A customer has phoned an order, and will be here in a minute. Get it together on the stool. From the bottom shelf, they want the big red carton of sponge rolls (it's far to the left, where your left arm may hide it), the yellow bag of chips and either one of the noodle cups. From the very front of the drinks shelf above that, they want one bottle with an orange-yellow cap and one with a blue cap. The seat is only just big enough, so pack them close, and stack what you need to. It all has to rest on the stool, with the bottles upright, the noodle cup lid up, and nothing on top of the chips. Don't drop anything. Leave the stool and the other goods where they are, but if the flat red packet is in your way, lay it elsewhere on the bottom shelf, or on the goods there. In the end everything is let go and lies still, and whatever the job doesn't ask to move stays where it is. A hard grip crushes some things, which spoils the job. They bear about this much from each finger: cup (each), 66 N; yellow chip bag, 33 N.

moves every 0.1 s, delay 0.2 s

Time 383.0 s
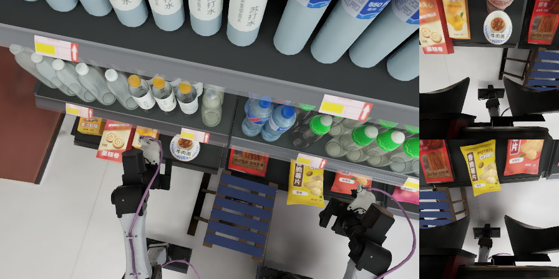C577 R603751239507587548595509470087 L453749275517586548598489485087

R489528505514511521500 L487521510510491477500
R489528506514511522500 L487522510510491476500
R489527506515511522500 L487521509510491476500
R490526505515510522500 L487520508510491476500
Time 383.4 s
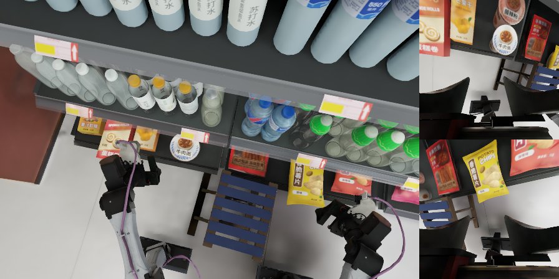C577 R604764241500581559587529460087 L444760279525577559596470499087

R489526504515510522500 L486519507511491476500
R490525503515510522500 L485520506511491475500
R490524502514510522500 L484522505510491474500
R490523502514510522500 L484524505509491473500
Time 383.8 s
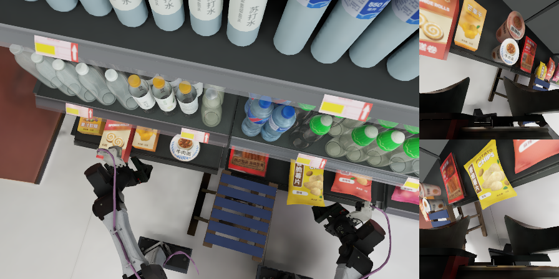C577 R604778243495571570575549455087 L435769283529564571587451508087

R490522501514509522500 L483526503508491473500
R490521499513509522500 L483525502508491473500
R490520498512508522500 L482523500508492473500
R491521498510507522500 L483523498507492472500
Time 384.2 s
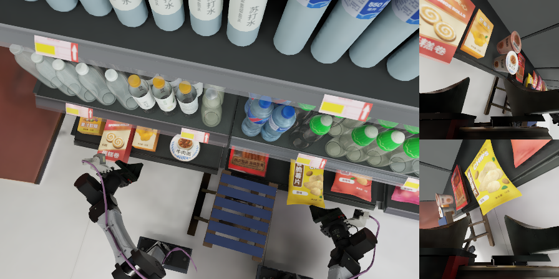C577 R604789243494559581560567456087 L425778286530548583574434512087

R491520497509506522500 L483521496507493473500
R491518497509506522500 L484520495506493473500
R491514497508506520500 L484518495505494474500
R491513497507505520500 L485518495505495474500
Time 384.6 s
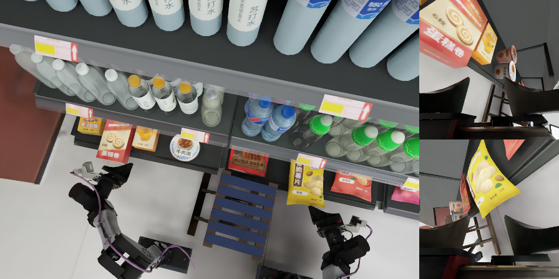C577 R604798243494546589543581461087 L414787287526531591555418512087

R492510498507505519500 L485518496504495475500
R493510498506505519500 L485518496504495475500
R493509497505505519500 L485518497503496475500
R494508498505505518500 L484518497503496475500
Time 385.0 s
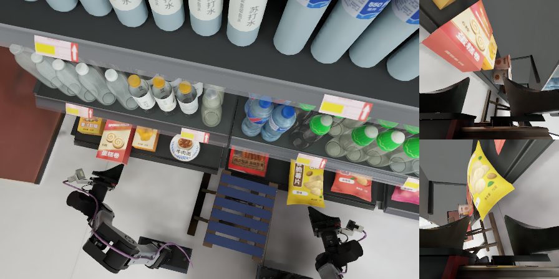C577 R603803243495538592531589465087 L406793287523520595541409509087

R495506498505504517500 L485518498502496476500
R495505498503503516500 L485514500502496479500
R495503498503503514500 L485510502502497482500
R496499499502501509500 L487503503502499488500
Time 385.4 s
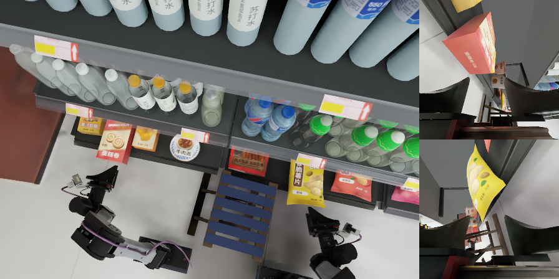C577 R603806243496532595517594469087 L401799287519511598523403506087

R496500498502501509500 L489502502502499490500
R497499499502501507500 L490502502503499493500
R497500498502501507500 L489505502502499493500
R498500499502501506500 L490506502501499493500
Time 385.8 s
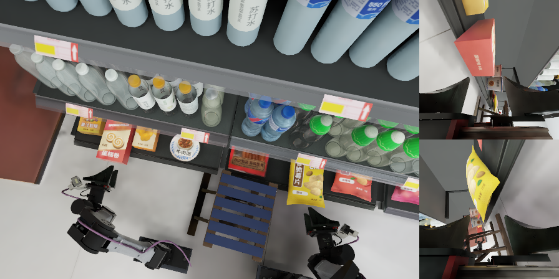C577 R602807243497530595509595471087 L398802288517507598511401505087

R498499499502500505500 L489505502502499494500
R498500499502500505500 L489504502503498496500
R498499499502500505500 L489505501502498495500
R498499498502500504500 L491504501501499496500
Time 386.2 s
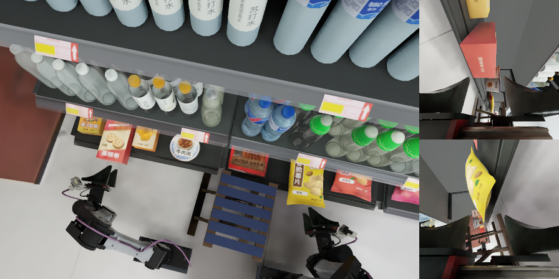C577 R602808243498528596505596472087 L396803288516504599504400503087

R498498498501500503500 L492501502
R498497499 L493500502
R499497499 L494500501
R499497499 L494500501
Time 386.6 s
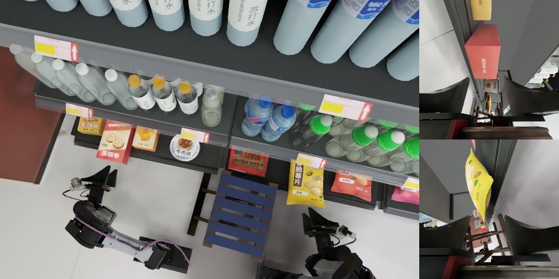C577 R602808243498527596502596473087 L395805288515503599499400503087

R499497499 L494500501
R499497500 L496500500
R499498500 L498500500
hold
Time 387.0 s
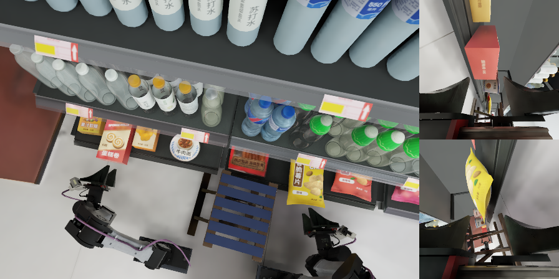C577 R601808243497527596501596473087 L394804288514502599500400502087

hold
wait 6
R502500510500502500500 L502502506
R504500520500504500500 L504504513499500500500
R506502528499507500500 L506505518
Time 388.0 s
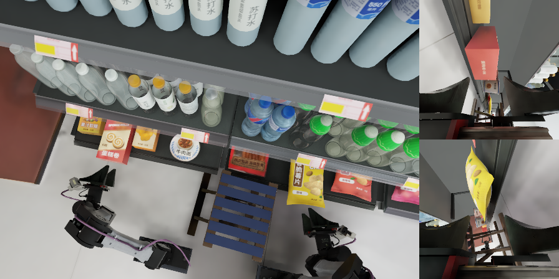C577 R601808243497527596501596473087 L393805289514502599500400502087

R510505533498509501500 L507504521
R513507534497512502500 L506504522
R515506533498513502500 L504503521
R514506524498511501500 L502502515
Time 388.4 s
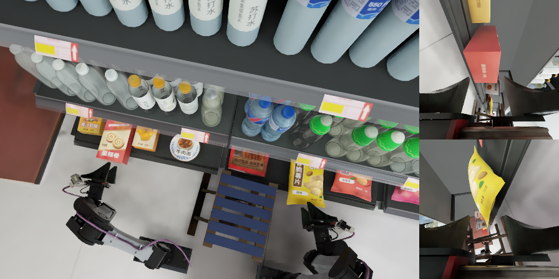C577 R600806250499526597501597474087 L394805292516502599501400502087

R514506522499509501500 L502502514
R512505521499508500500 L502503514
R509505521499506500500 L503503515500498499500
R508505517499505500500 L503503512
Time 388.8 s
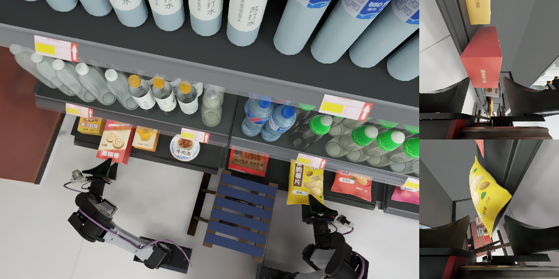C577 R602806257506526596498596474087 L395805297515502599502400502087

R507507514499504501500 L503502510
R506508514499503501500 L502500510
R505508514499503501500 L502499511
R505506515 L503500512
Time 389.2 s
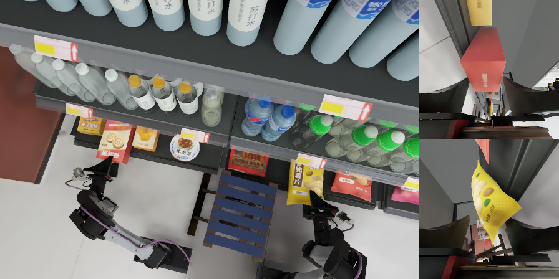C577 R604806261508526596498597474087 L395806299514502599501400502087

R505506515 L503501511
R505507513 L503502509
R504507510 L503502507
R503507508 L502502506
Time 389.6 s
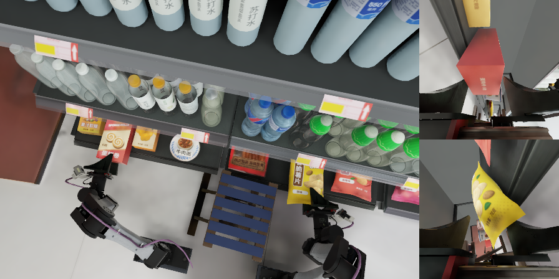C577 R604806263509525596498597475087 L396806301514501599502400501087

R503507507 L502502505
R503507507 L502502504
R503507507 L501501502
R502506505
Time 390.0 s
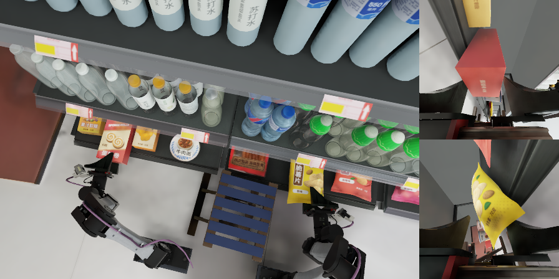C577 R604806264509525596498597475087 L396806303514502599502400501087

R502504503
R501502501
hold
hold
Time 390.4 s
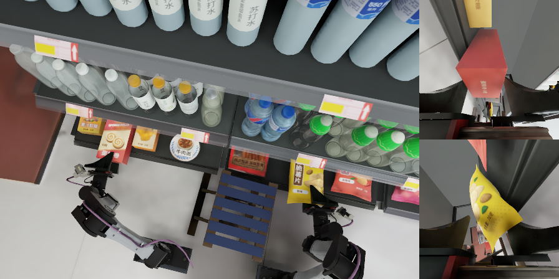C577 R605808265510526596497596474087 L396806303513502599501400502087

hold
L500499500501501500461
L500499500501501500461
L500499500501500500477
L499497500501500500480
